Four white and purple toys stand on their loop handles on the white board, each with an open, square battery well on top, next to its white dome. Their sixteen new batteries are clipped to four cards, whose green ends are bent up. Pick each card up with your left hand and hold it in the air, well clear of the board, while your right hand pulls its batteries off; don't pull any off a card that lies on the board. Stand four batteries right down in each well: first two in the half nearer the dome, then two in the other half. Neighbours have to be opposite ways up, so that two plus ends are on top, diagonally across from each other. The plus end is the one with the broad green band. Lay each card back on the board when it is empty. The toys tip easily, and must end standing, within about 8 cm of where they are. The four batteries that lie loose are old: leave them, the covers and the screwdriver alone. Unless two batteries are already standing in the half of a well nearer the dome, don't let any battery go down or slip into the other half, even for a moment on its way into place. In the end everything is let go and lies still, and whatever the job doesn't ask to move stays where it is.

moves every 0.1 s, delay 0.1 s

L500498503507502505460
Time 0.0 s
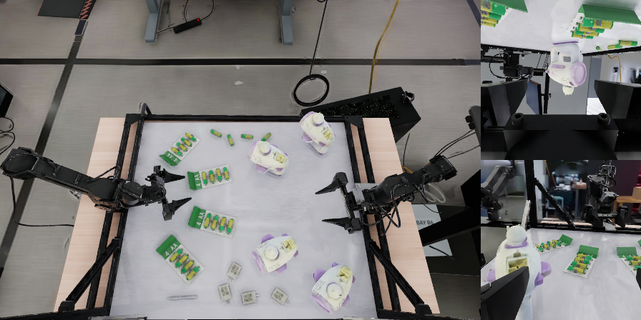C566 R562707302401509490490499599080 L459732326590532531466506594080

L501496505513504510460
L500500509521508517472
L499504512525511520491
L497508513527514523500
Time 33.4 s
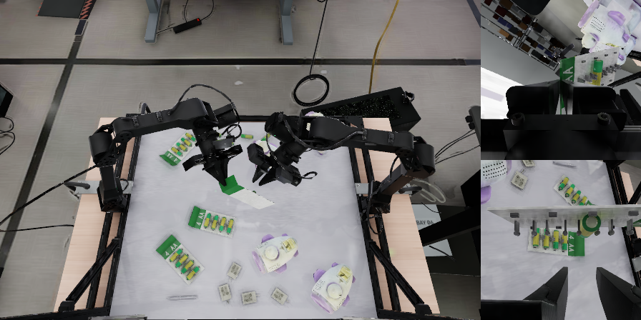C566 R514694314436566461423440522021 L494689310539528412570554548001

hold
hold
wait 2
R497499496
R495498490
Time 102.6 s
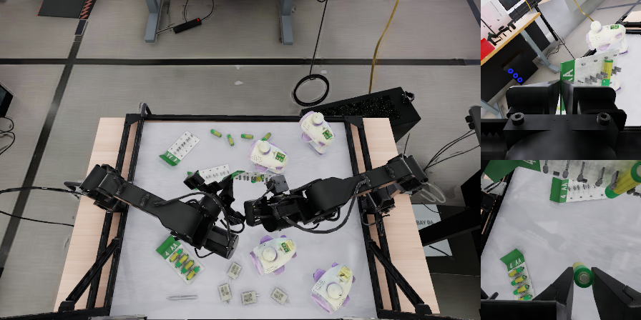C566 R515696301451580534586539532013 L498683316546527585568551447001

R543527459509471478490
R542525466508473480490
R540524473507475482490
R528522483505483488490
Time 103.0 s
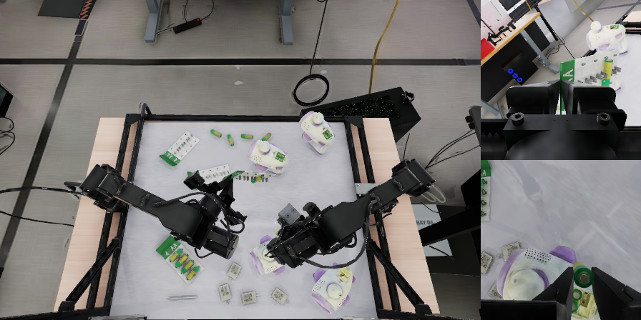C566 R533707283466591525571507570013 L498683316546527585568551447001

R517519490503490493490
R507510497501496497490
R502503499
hold
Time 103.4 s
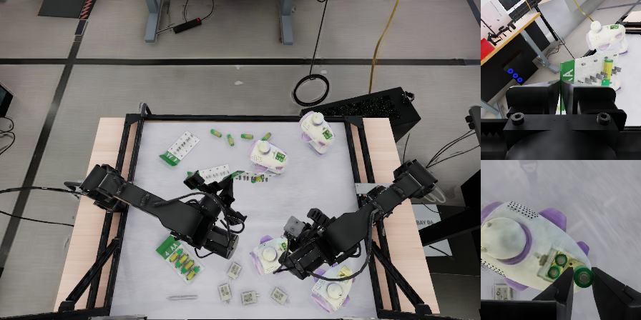C566 R539712279472593524561498579013 L498683316546527585568551447001

hold
hold
R499502499499501499490
R499503498499501498490
R499504498499500497490
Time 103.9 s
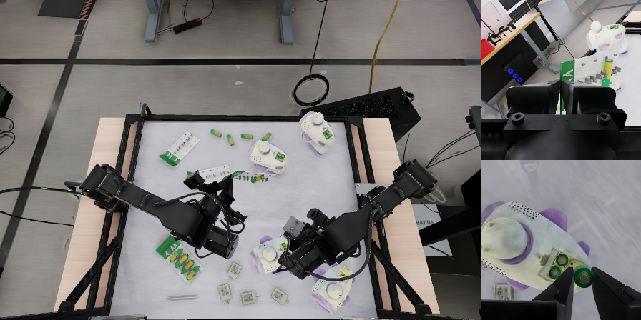C566 R539712279472593524561498579013 L498683316546527585568551447001

R499504499
R499503499
R500504499
R500505500
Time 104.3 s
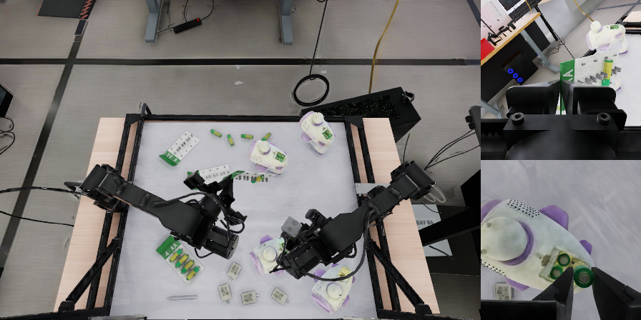C566 R539714279475594523562498579013 L498683316546527585568551447001

R500505500
R500504500
R500504499
R499504499
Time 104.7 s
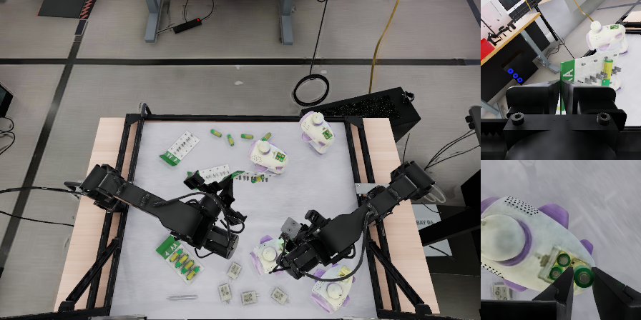C566 R539715279475594523562498579013 L498683316546527585568551447001

R500505499
R500506500
R500505500
R500502500
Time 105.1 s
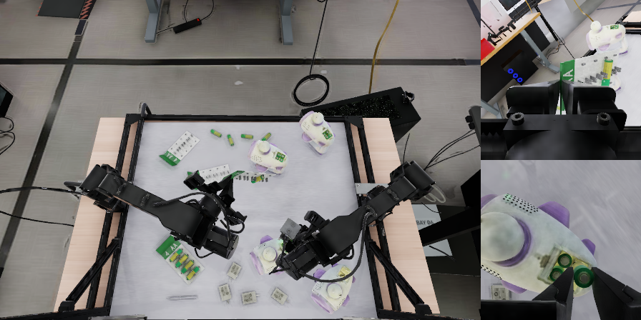C566 R538717278475594523561498579013 L498683316546527585568551447001

hold
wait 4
R500507500
R499514500
R499514499
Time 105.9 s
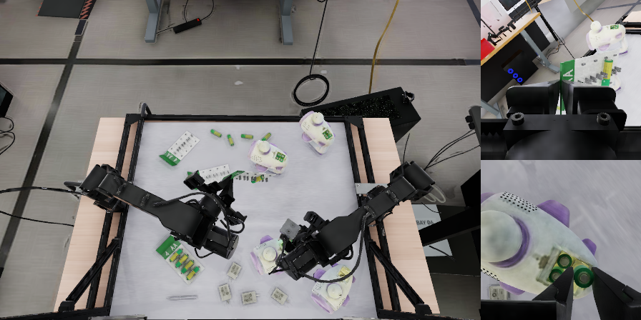C566 R539718278475594523561497579013 L498683316546527585568551447001

R500510499
R500504500499500500514
R500501500499500499507
R500500500500500499505
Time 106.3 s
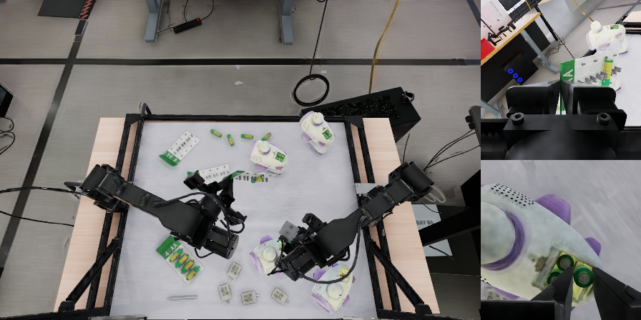C566 R538723278475594522561498579018 L498683316546527585568551447001

hold
hold
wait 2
R500490501500501501500
R499480502
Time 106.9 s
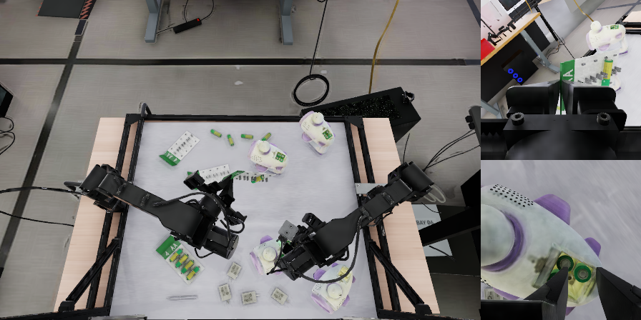C566 R538722278475594522562498579020 L498683316546527585568551447001

R487473512498511508500
R477472521496520515500
R471472530494527520500
R471472534493529522500
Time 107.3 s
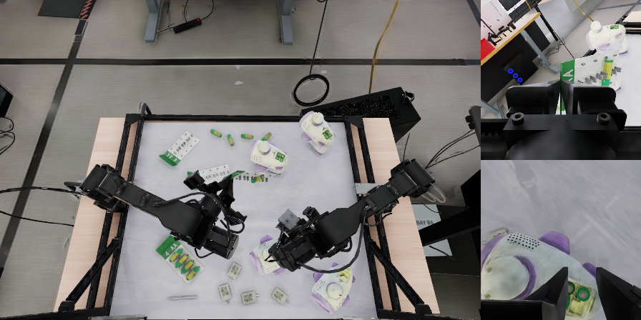C566 R534714283469592524572506569020 L498683316546527585568551447001

R473473538493529523500
R475474541493529523500
R480476542493526521500
R484477543493524519500
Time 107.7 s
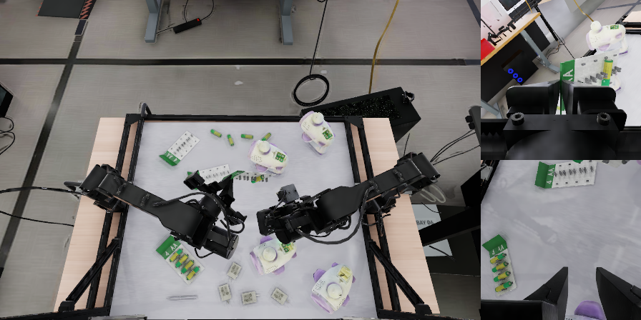C566 R523702300451580534586540531020 L498683316546527585568551447001

R490484535495516513500
R495491526497509508500
R498496512499503503500
R499499503
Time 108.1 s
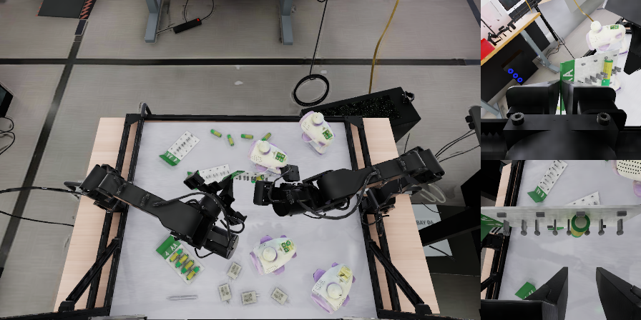C566 R520697312446574541583555512020 L498683316546527585568551447001

hold
hold
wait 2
R498501506
R496501511
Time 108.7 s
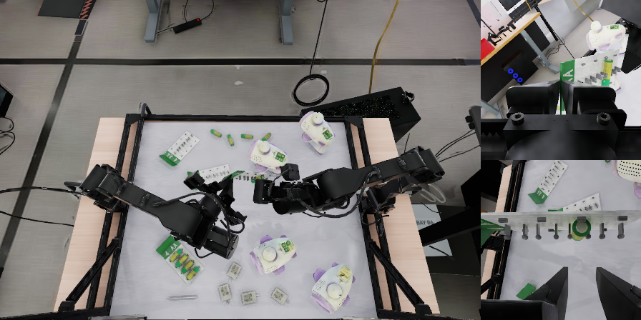C566 R520696313446573541583555511020 L498683316546527585568551447001

R497501514
R498500514
R499500512
R499499510
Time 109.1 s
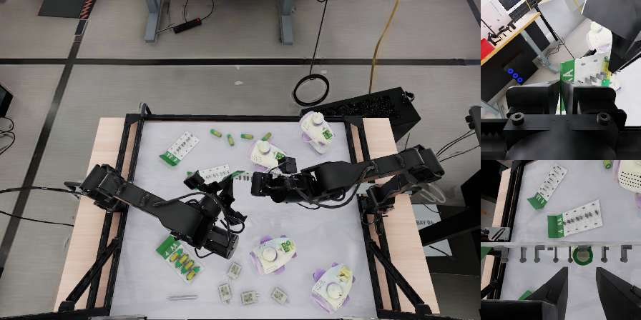C566 R518697318446574541583555511020 L498683316546527585568551447001

R500499508
R500500506
R500501503500500500481
R500501501500500500481
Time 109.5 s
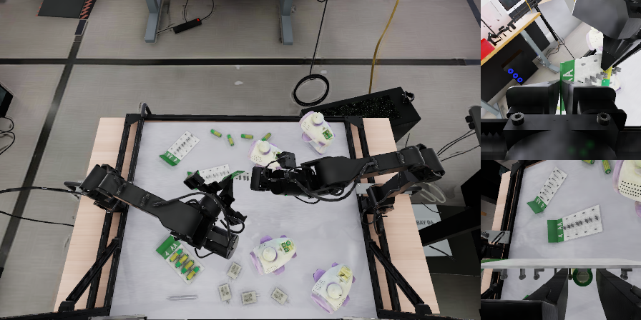C566 R518696321446574541583555511017 L498683316546527585568551447001

R500500499500500500488
R500500500500500500489
R500500500500500500489
R501501497
R501500495
R502502486500499499490
R503503477500497498490
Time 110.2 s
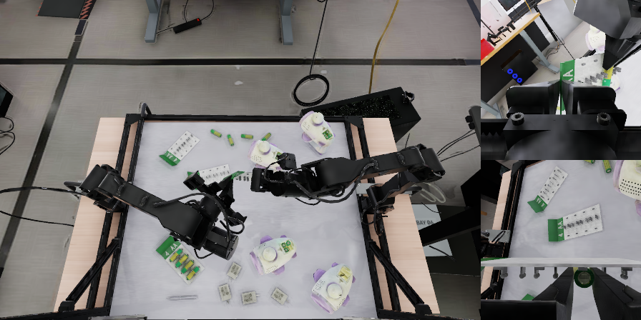C566 R518696319446573541583555511013 L498683316546527584568551447001

R507508462503489492490 L492508505494499499499
R512511453505483486490 L485517509487498498499
R520514446507476482490 L481530512478496496499
R524515444508473480490 L480539512473495495499
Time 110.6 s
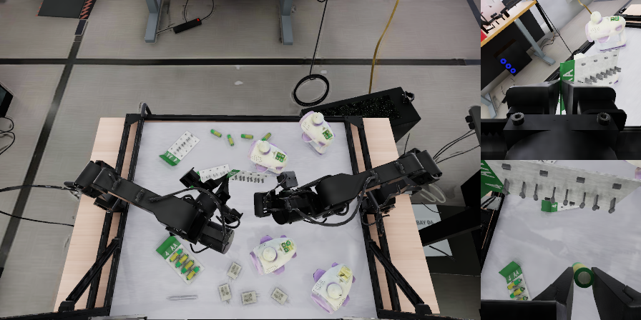C566 R522700304450579534586543528013 L494687318544536582570543443001

R529516448509472479490 L478548508468494494499
R533516452509472479490 L477554505464493494499
R534517459508474481490 L477555500463493493499
R532517466507476482490 L478554495463493492499
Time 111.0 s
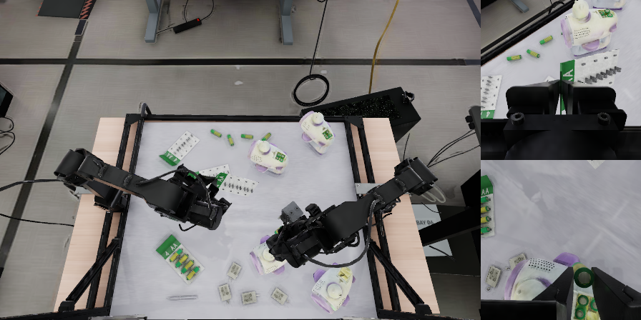C566 R533706283463589526576513563013 L485706322541566563578509439001

R523516478505483488490 L479552489463494492499
R515516487503489493490 L479550485462494491499
R506511495501496497490 L478549481463495491499
R502503499 L478548478463496491499
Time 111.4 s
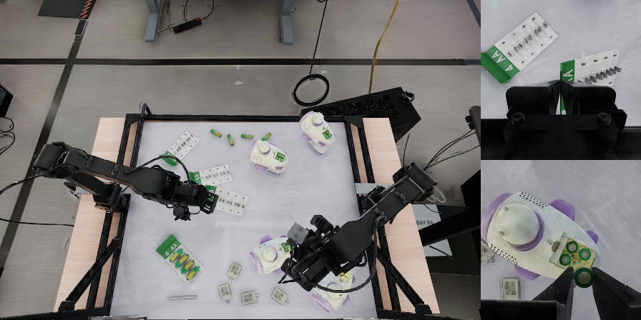C566 R540711275471593525562499578013 L477725319544584532583476450001

L478545477466498492499
L478544478468499492499
L484538484479500495499
L491534492490500497499
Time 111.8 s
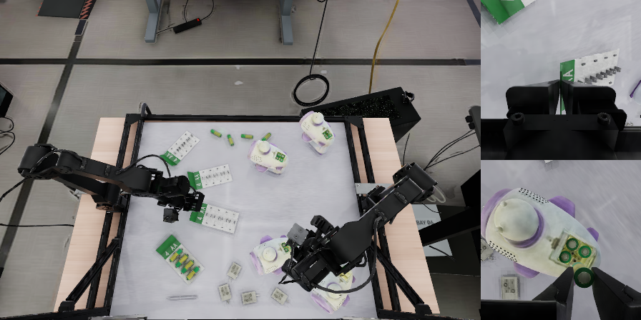C566 R541712274472593524562499579013 L467743310553585493581447473001

L497524497497500499499
L499517499
L500508500
L499504500
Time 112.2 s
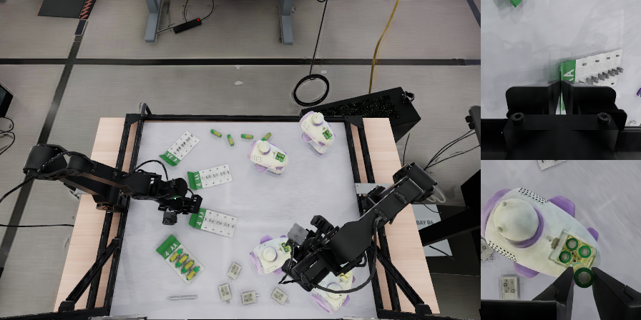C566 R541712274472593524562498579013 L465753308556582486579442479002

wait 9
R499502500
R498503500501500499490
R499505501
R499505500
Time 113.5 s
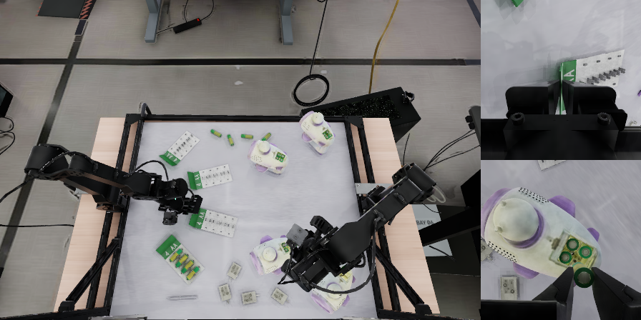C566 R541713274472593524562498579013 L465754308556582485579442479002

R500505500
R500505500
R499505500
R498505500
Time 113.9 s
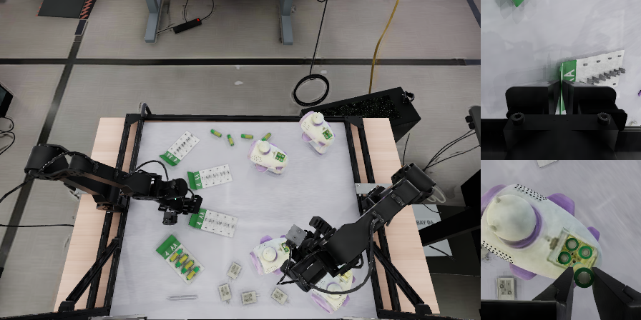C566 R541715274473593525562497579013 L465754308556582485579442479002

R498505501
R499505500
R500505500
R500505500
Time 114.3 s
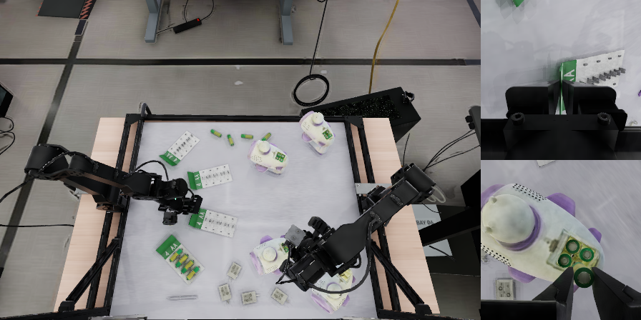C566 R540717275473593525562497579013 L465754308556582485579443479002

R499503500
hold
hold
hold
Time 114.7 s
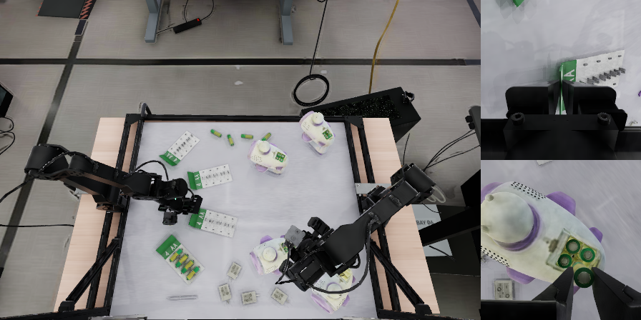C566 R540718275473593525562497579013 L465754308556582485579443479002

hold
R500507500 L500499500500500500514
R499514499 L499500500500500500512
R500513500 L500500500500500500509
R499509500 L502499500
R499504500500500500514 L496492501
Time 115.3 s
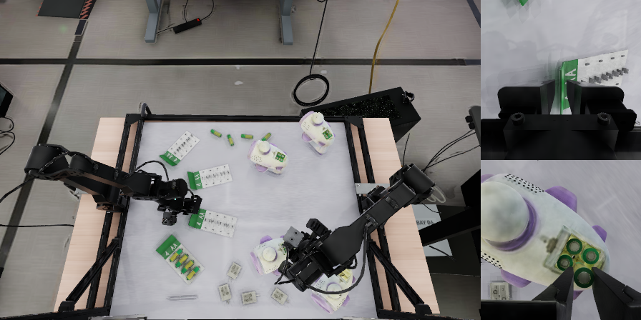C566 R540722275473593525562497579013 L464754308554583485580444479012

R500502500500500500507 L490485503
R501492500500500500505 L479480494500505500519
R502483500 L472476484500510499519
R504473498 L465484469500520500512
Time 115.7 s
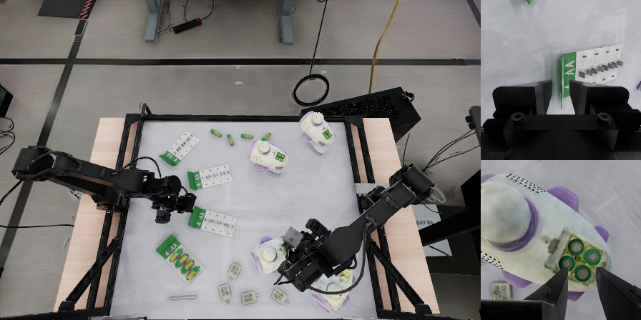C566 R540721274472593525561498579020 L459748307554582483579443476024

R507468497 L460493459500526500500
R508471495 L463502458500526500500
R508479495 L468507463500524500500
R505491497 L481511474500516500500
